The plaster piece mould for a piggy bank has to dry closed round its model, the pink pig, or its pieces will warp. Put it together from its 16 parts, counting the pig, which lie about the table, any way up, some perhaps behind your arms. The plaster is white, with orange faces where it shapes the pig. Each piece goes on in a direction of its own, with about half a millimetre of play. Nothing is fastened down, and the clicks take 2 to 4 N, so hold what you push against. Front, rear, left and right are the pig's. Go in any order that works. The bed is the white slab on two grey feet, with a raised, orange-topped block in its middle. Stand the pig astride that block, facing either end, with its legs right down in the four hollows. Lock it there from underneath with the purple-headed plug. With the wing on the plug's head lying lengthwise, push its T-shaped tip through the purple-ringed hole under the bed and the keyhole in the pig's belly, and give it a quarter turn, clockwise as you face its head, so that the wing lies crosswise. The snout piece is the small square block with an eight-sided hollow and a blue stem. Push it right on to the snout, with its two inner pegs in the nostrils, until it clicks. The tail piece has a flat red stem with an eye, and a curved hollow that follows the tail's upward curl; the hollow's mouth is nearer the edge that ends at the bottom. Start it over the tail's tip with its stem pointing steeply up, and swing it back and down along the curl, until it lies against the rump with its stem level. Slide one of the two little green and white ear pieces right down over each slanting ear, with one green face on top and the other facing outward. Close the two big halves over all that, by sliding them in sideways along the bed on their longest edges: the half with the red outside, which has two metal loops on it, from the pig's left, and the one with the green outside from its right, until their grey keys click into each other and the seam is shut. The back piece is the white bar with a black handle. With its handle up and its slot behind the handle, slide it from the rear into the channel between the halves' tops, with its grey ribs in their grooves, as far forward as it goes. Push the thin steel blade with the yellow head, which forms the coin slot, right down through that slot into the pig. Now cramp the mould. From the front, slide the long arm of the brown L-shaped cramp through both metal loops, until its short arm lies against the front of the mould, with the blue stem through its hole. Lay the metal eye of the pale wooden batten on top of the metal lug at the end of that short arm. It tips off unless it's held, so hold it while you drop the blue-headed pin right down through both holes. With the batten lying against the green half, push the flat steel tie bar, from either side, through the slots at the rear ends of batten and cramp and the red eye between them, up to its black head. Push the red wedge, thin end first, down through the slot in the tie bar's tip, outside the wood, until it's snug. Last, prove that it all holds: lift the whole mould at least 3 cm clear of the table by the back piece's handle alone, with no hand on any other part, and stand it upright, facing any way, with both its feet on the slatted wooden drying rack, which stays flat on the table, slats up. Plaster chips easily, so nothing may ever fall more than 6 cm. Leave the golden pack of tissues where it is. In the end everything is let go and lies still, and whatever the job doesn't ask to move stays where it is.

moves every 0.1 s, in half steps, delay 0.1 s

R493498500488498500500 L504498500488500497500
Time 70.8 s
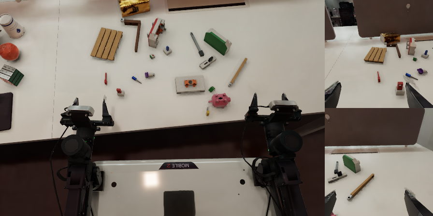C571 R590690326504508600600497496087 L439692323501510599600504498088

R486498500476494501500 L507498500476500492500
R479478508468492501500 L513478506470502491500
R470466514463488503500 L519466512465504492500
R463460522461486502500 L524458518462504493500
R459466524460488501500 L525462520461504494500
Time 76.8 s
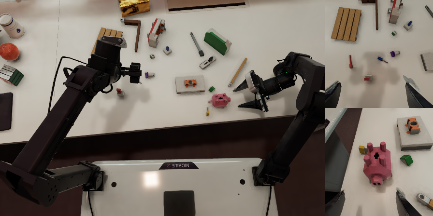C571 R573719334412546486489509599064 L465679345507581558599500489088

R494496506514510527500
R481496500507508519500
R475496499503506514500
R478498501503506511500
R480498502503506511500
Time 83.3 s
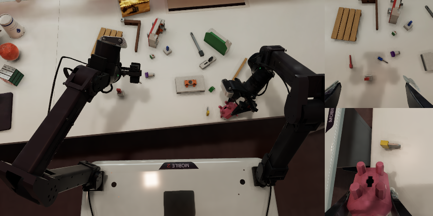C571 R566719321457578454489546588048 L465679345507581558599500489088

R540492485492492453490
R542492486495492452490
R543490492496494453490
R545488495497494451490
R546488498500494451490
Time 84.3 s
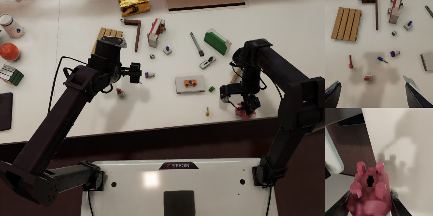C571 R581715321520587456514542589048 L465679345507581558599500489088

R545478519515492453490
R543476522517492454490
R540474527520492453490
R537472528521490454490
R532472532525490457490
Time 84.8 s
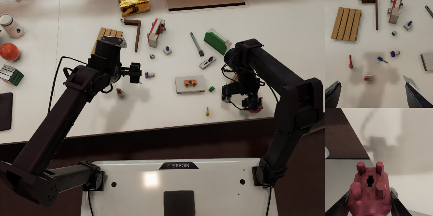C571 R588711326549582469520524595048 L465679345507581558599500489088

R529472537528490459490
R526494538526490462490
R524514534524490465490
R518516523516492475490
R515514517511494483490
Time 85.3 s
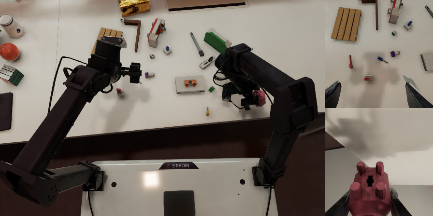C571 R590712331566573484519504598048 L465679345507581558599500489088

R513512513506494487490
R514516508503494488490
R513512510502494489490
R513510510502494489490
R514508508502494489490
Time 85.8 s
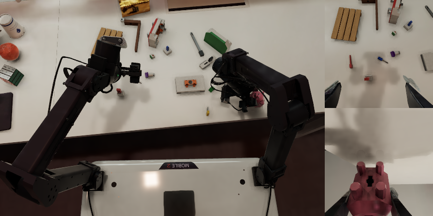C571 R591716332567573486519502598048 L465679345507581558599500489088

R514508508502494489490
R514508508502494489490
R513502510502494489490
R514496508502494489490
R514494508502494489490
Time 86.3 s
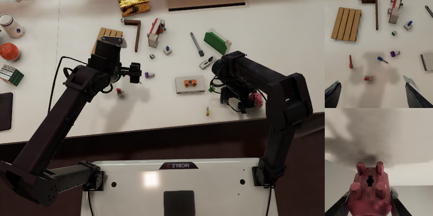C571 R591719332568572486518502598048 L465679345507581558599500489088

R514494508502494489490
R511492509502494489490
R512492507502494489490
R508494505500496493490
R505496503
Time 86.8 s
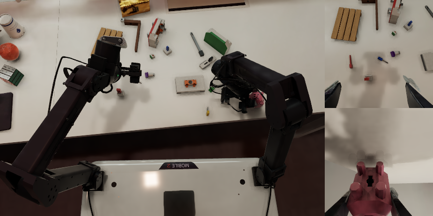C571 R592718332570570488516500599048 L465679345507581558599500489088

R504498500
hold
hold
hold
hold
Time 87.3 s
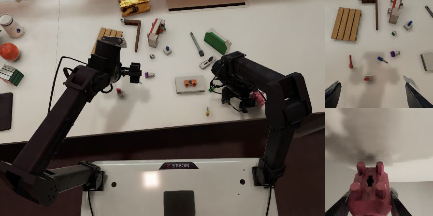C571 R592719332571569488516501599048 L465679345507581558599500489088

R500506500
R499512502503500499490
R499514502
R498512503
R496510502
R497508501
R497506501
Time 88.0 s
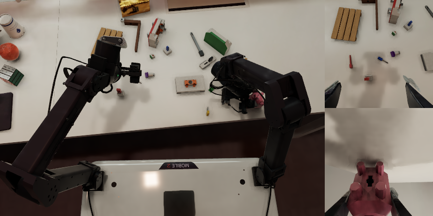C571 R592720332571569488516500599048 L465679345507581558599500489088

R498502503
R498502503
R498502503
hold
R499502502500500500514
R499502502500500500514
R497502501500500500513
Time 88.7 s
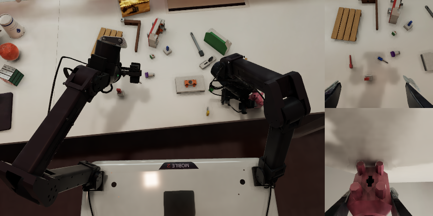C571 R593720333572568489515500599059 L465679345507581558599500489088

hold
hold
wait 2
R492492497
R486482496
R471470498
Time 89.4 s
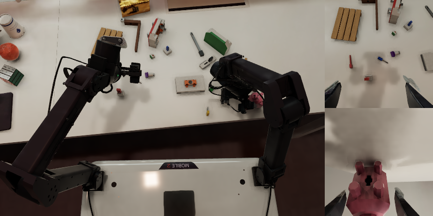C571 R591719333572569490515499599061 L465679345507581558599500489088

R461460502
R472474499
R493490493
R503500492
R501500494
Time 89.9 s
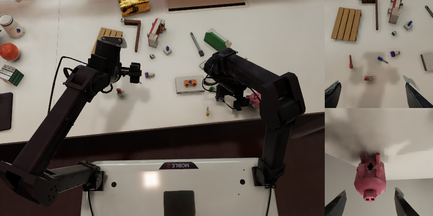C571 R586714334572569490515499599061 L465679345507581558599500489088

R500500496
R500500496
R500500496
hold
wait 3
L510508504496512502460
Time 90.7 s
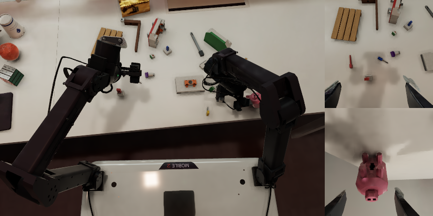C571 R586715334572569489516500599061 L465679345507581558599500489088

L517518506492524505460
L521534511490536505463
L519542514487542506482
L519542519488544504493
L519542519489544503500
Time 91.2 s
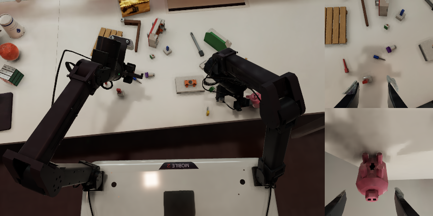C571 R586715333572569489516500599061 L468686348517586548594501465038

L517540518493546500500
L517540518494546499500
L518538516495546497500
L517538515496546495500
L515538514498548492500
